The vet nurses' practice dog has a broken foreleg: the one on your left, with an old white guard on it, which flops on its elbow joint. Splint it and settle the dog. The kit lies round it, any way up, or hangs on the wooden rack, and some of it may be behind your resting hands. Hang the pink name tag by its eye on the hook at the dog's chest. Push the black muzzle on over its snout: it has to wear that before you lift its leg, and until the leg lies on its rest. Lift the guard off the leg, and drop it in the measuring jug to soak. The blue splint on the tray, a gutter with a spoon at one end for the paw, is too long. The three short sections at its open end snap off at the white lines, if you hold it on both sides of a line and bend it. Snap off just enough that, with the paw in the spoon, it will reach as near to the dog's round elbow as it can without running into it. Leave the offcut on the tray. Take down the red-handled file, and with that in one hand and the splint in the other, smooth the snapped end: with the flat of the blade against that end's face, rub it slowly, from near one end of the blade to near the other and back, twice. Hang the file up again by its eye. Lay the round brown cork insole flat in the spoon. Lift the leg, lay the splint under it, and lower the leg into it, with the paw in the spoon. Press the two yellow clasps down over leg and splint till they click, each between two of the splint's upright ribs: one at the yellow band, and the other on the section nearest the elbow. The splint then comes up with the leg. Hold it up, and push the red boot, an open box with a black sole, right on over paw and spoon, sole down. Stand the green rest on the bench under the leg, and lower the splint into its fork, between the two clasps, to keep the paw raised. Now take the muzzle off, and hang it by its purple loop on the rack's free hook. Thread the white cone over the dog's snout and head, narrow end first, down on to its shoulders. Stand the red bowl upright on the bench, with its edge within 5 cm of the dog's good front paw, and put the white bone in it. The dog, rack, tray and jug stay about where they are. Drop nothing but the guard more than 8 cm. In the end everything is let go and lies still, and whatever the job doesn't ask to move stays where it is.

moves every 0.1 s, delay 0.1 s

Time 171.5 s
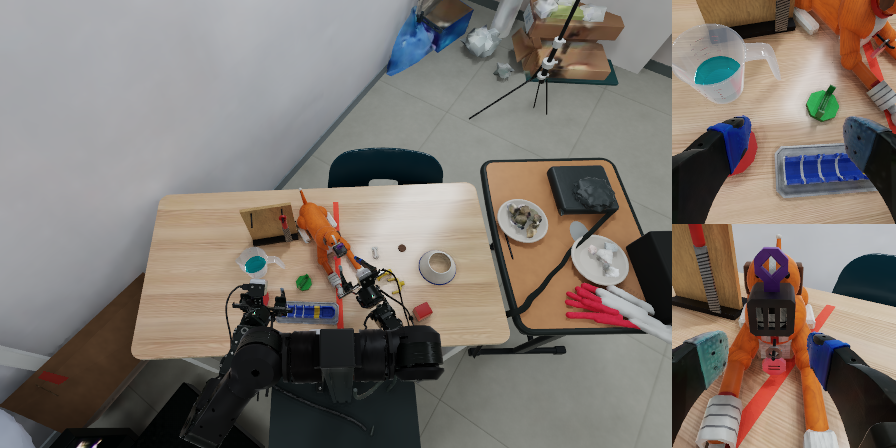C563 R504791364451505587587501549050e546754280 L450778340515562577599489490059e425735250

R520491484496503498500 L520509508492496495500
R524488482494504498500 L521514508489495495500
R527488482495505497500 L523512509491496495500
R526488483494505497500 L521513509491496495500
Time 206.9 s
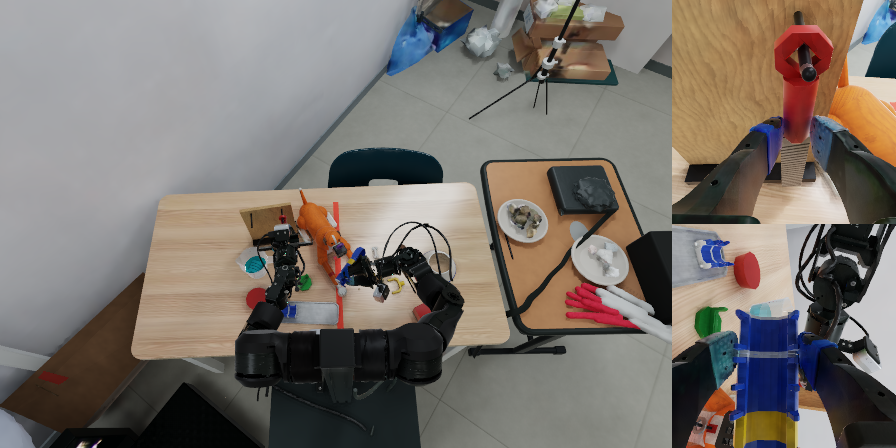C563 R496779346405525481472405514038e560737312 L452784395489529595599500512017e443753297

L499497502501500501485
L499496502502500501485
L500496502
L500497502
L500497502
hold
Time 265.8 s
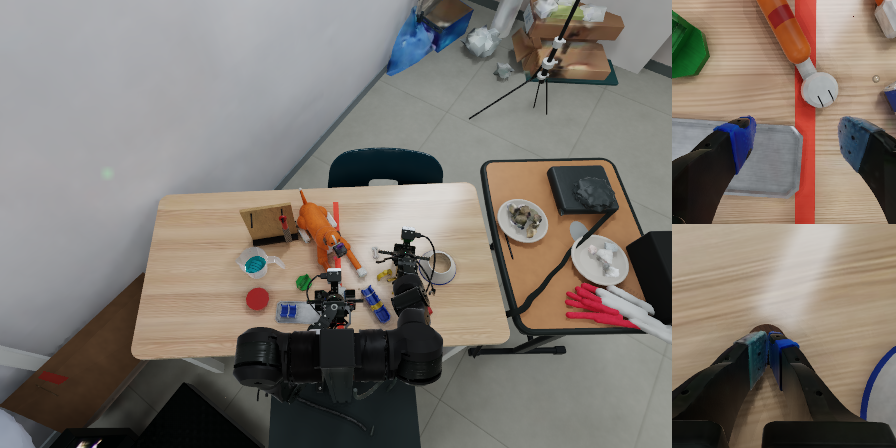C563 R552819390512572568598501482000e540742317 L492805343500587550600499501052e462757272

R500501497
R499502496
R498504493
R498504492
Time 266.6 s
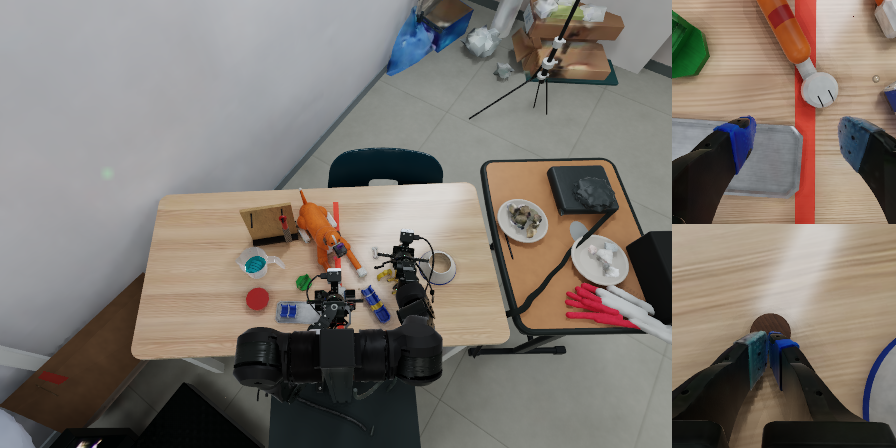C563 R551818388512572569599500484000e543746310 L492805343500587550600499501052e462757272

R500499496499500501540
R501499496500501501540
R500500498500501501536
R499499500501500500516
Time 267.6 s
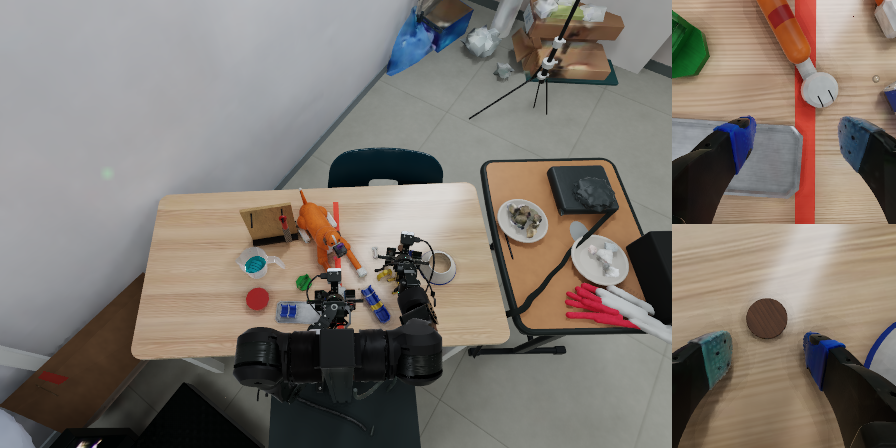C563 R551819386511573568599500483045e545747308 L492805343500587550600499501052e462757272

hold
R502502499
R501501499
hold
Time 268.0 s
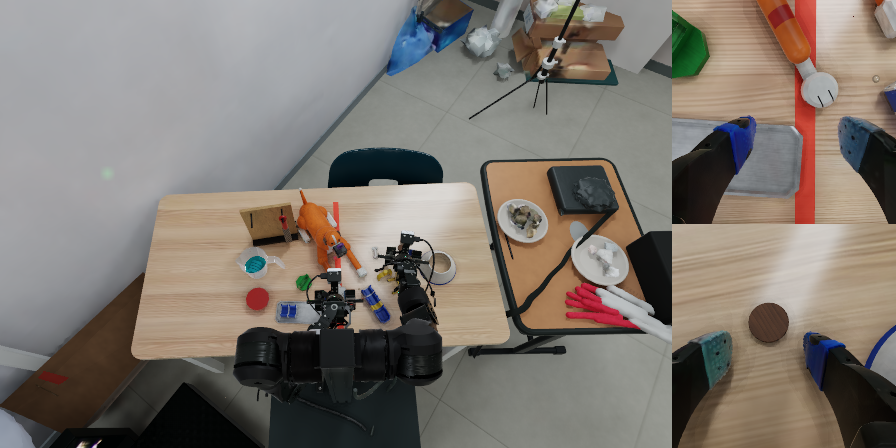C563 R551819386512573568599500483045e545747307 L492805343500587550600499501052e462757272

hold
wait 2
R500500501500500500493
R500501501500500500493
R500501503500500500495
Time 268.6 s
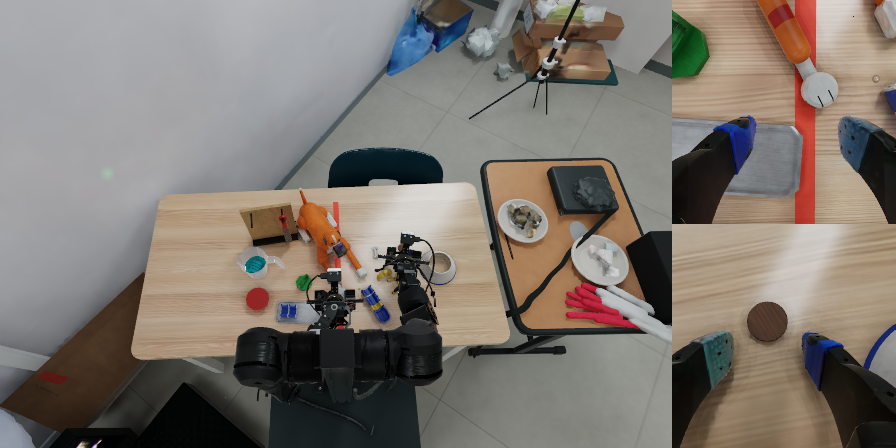C563 R552819386512573567599500483039e545747308 L492805343500587550600499501052e462757272

R500500505
R498500506
R499502505
R499502504
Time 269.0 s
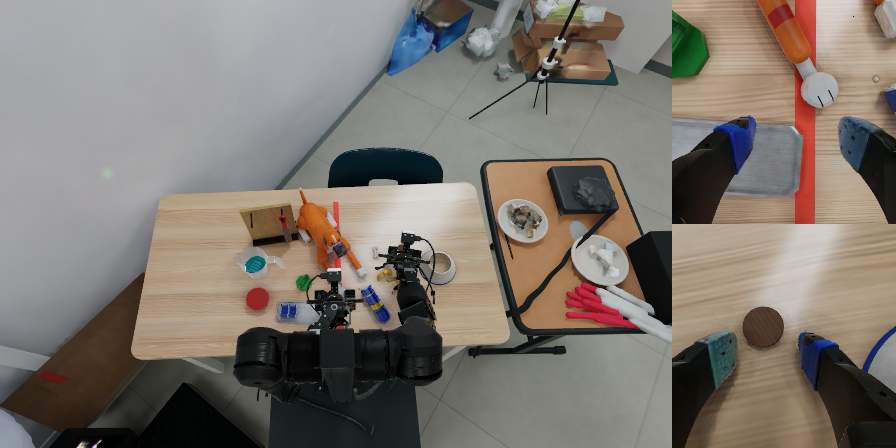C563 R552819387512573567598500482039e544746310 L492805343500587550600499501052e462757272

R499501504
R499501503
R499501502
R499501501500500500483
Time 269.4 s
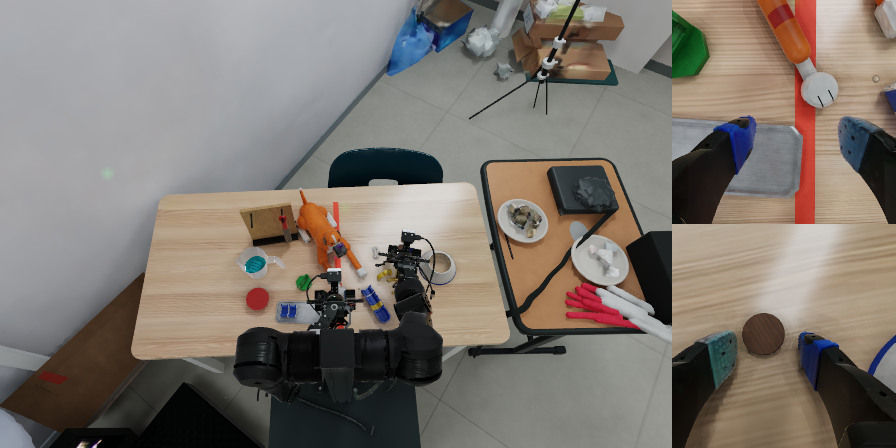C563 R552820388512573568598501482039e541744314 L492805343500587550600499501052e462757272

R499501500500500500483
R499500500499499500490
R499500500499499500495
R499500500500499500495
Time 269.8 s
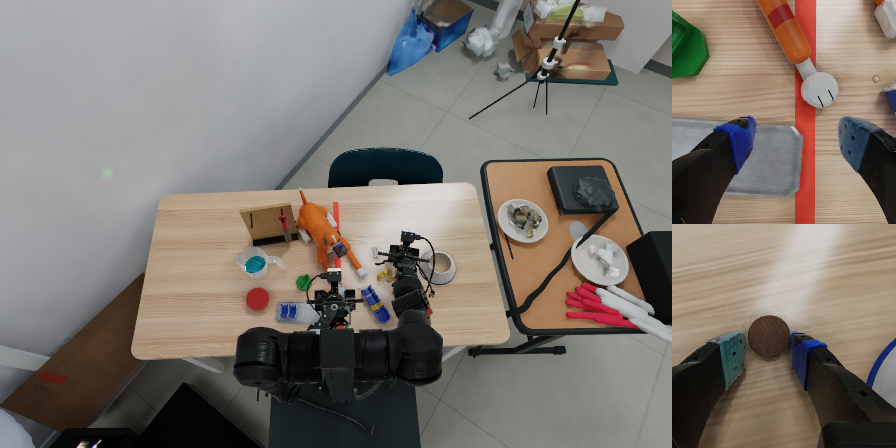C563 R552820389512573568598501482027e540743316 L492805343500587550600499501052e462757272

R500501499500500500495
R500501499500500500505
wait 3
R500500499
hold
R500500497
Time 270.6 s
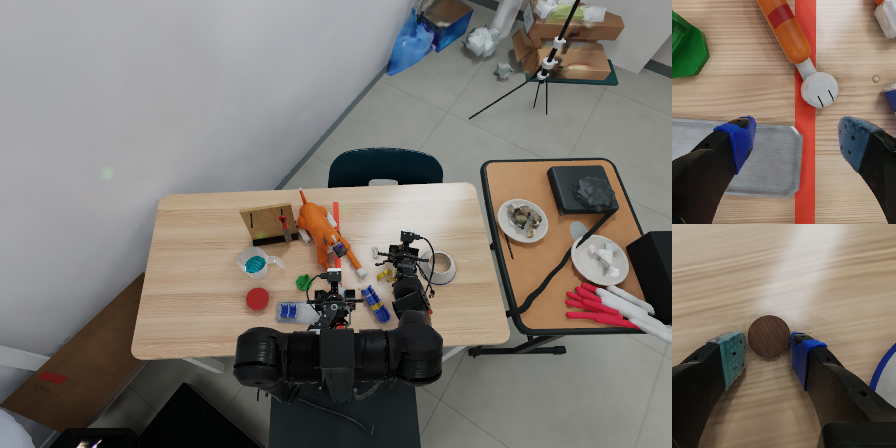C563 R551820389511572568599501483027e541744314 L492805343500587550600499501052e462757272

R501499495
R500498494
R499498493
R498496493
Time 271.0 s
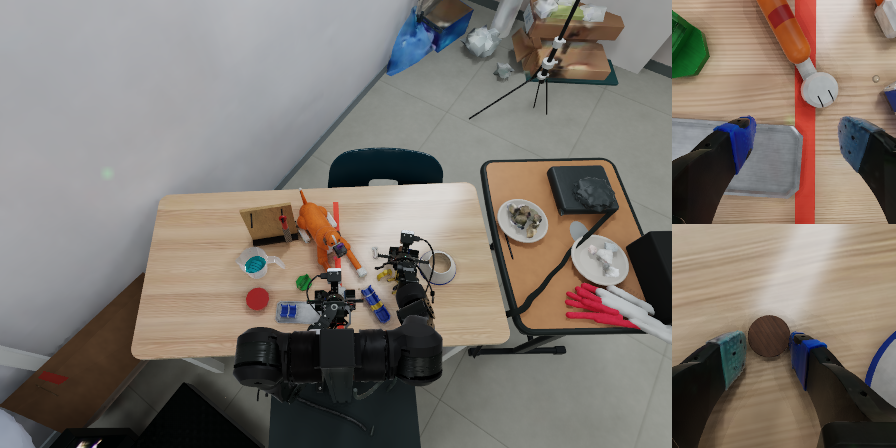C563 R551820387512573568599500483027e543746310 L492805343500587550600499501052e462757272

R499496491
R499495491
R499495492
R498495493
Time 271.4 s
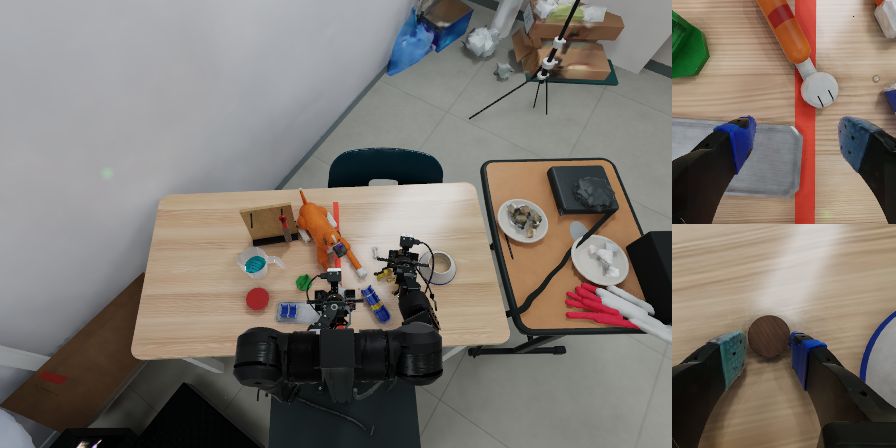C563 R550818383512573568599500483027e546749304 L492805343500587550600499501052e462757272

R499495494
R500495493
R500496494
R500497496
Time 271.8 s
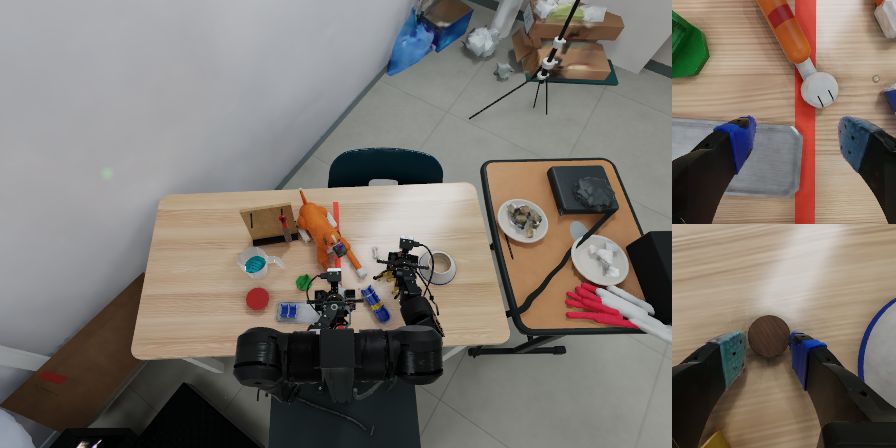C563 R550817381511573568599500483027e548750300 L492805343500587550600499501052e462757272

R500498497
R501498498
R502499498
R501499499
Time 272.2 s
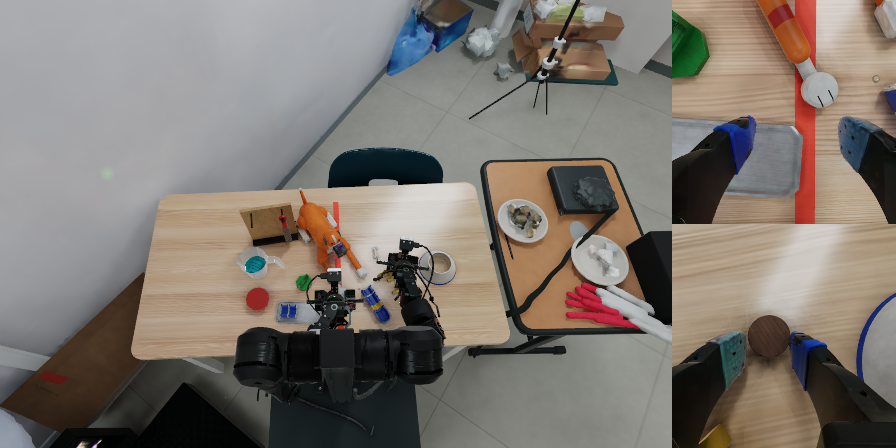C563 R550817380511572568599500484027e549750299 L492805343500587550600499501052e462757272

R501499499
R501499499
hold
hold
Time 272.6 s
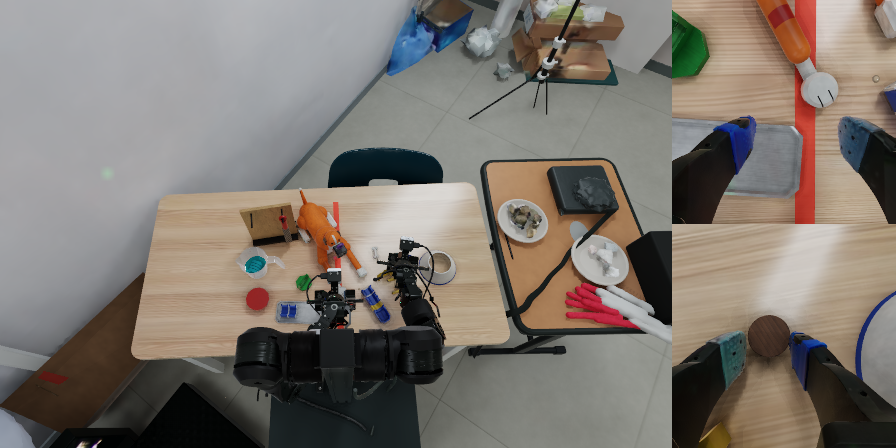C563 R550816380511573568599500483027e549750298 L492805343500587550600499501052e462757272

hold
hold
R499496496500499500500
R497492493500497500500
R494484485500494500500
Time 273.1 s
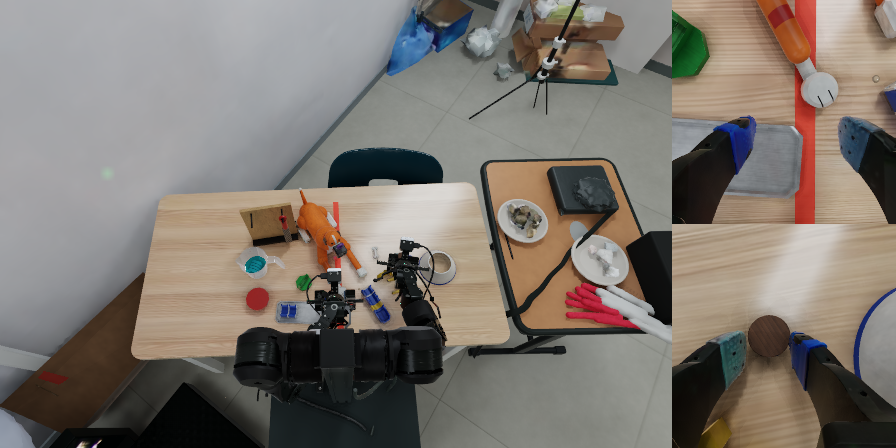C563 R550815378511573568599500484027e552750295 L492805343500587550600499501052e462757272

R491478479500491500500
R486474469500487500500
R483472463501484500500
R482478462501485500500
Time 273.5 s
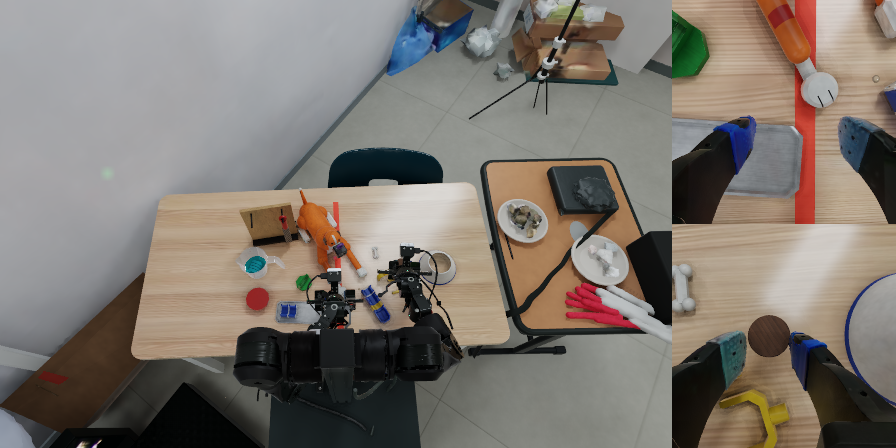C563 R546806367501573568600500499027e560748284 L492805343500587550600499501052e462757272

R483484464500486500500
R485488469499487501500
R486492469500487501500
R486495467500486500500
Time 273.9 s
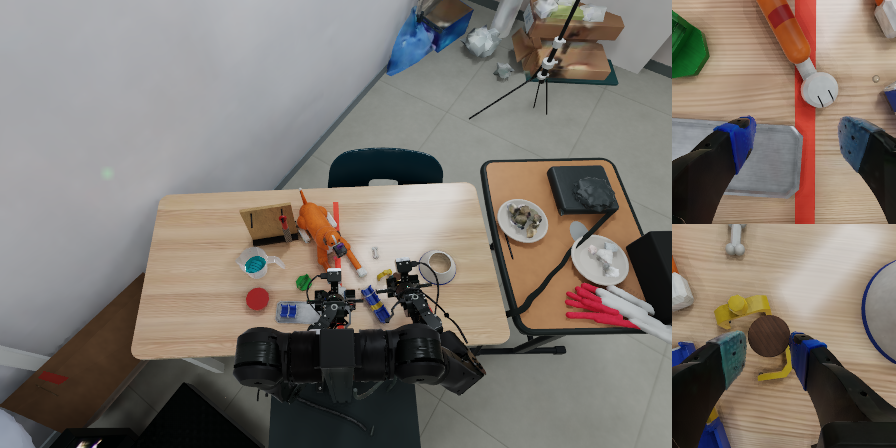C563 R541801354489573567599500516027e568742274 L492805343500587550600499501052e462757272

R486498467500487500500
R486502468500487500500
R485505468500487501500
R486507470499488501500
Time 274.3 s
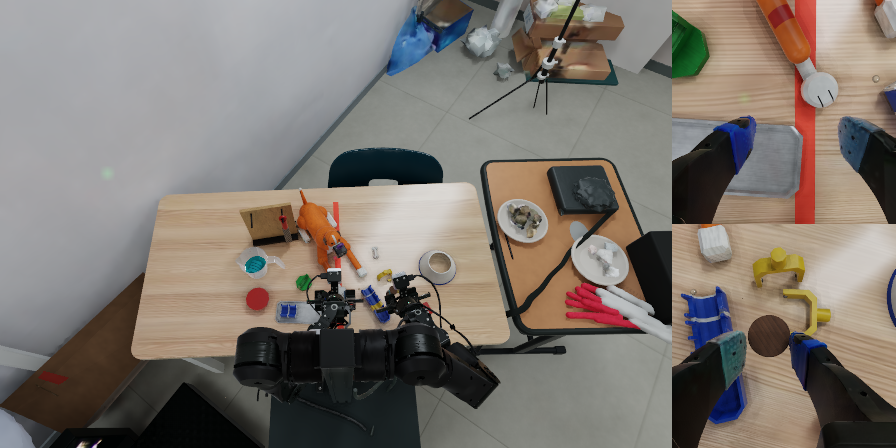C563 R536801341478573564595500533027e573737268 L492805343500587550600499501052e462757272

R491505481499493500500
R493505486500494500500e498499493
R493505487500494501500
R493507485499495501500
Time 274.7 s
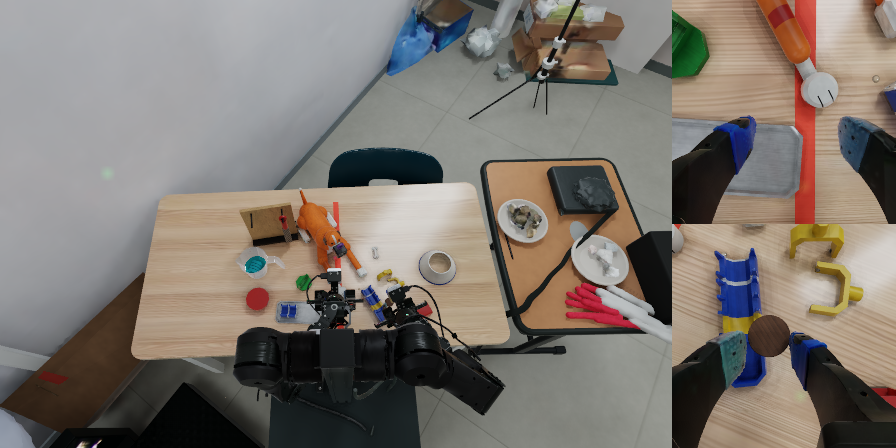C563 R533803334471574561591501542027e574735265 L492805343500587550600499501052e462757272

R495506490500496500500
R496506490500496500500
R497505492500497500500
R497505492500497501500
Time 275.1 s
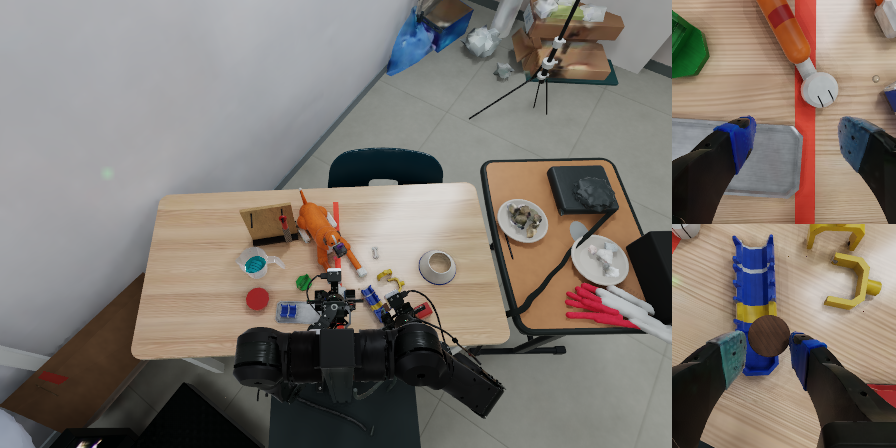C563 R532805331470574561589500545027e573734264 L492805343500587550600499501052e462757272

R497505493
R497506492499497500500
R497506493499497500500
R497504495
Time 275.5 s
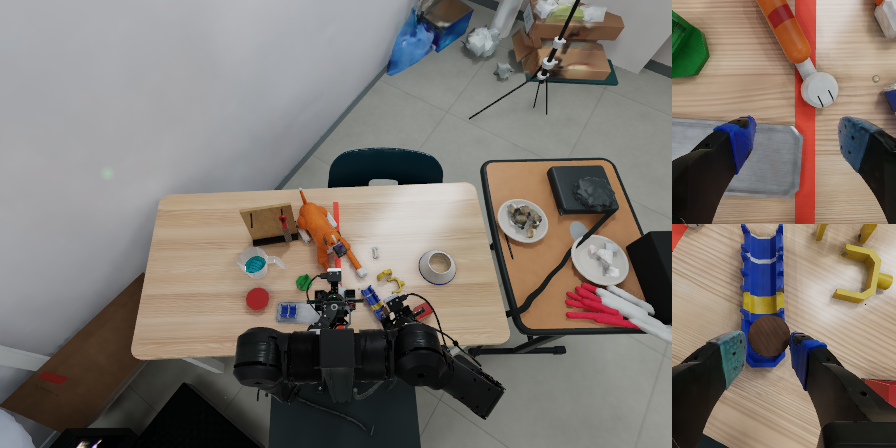C563 R531806329468574560588500548027e573734263 L492805343500587550600499501052e462757272

R498502498
R498501499
R498501499
R498501499
R498501499
hold
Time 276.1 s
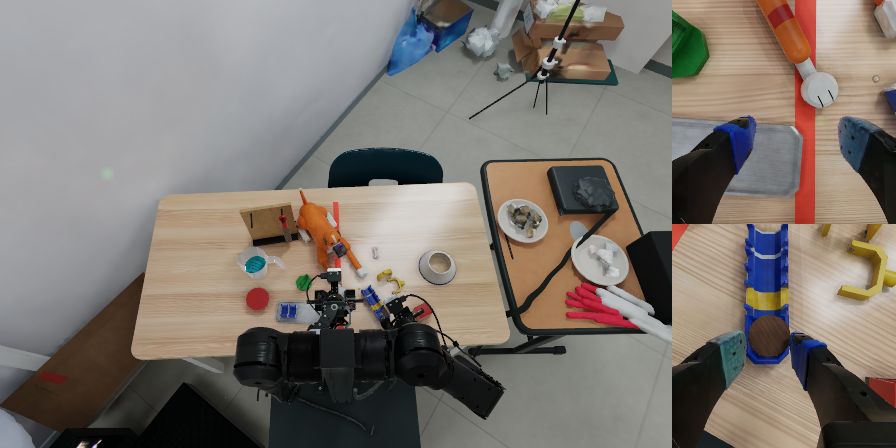C563 R531807329467574559587500549027e573734263 L492805343500587550600499501052e462757272

hold
hold
R499502500
R498503500
R498507499
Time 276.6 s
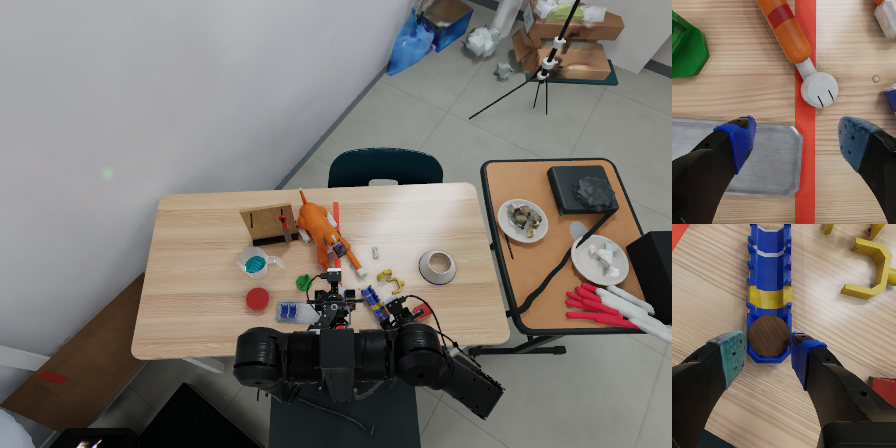C563 R531808328467574559587501549027e573735263 L492805343500587550600499501052e462757272

R498509501
R500507501
R500506502
R500506502
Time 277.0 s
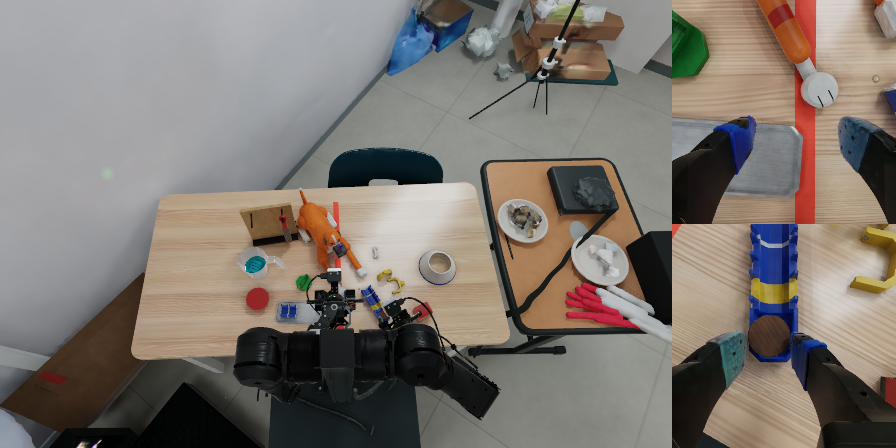C563 R530811328467574559587500549027e571737263 L492805343500587550600499501052e462757272

R500507501
R500505501
R500504502
R500504502
